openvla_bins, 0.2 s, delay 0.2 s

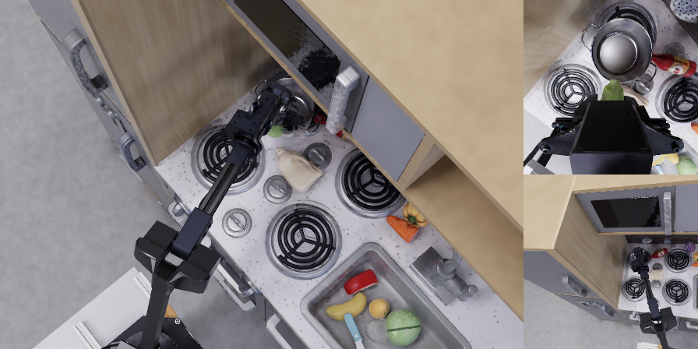R 22 -81 1301, 5 15 99, 100 8 -6, 31. Camera 1372, -1 -27 -96

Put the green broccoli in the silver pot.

132 114 140 132 130 130 0
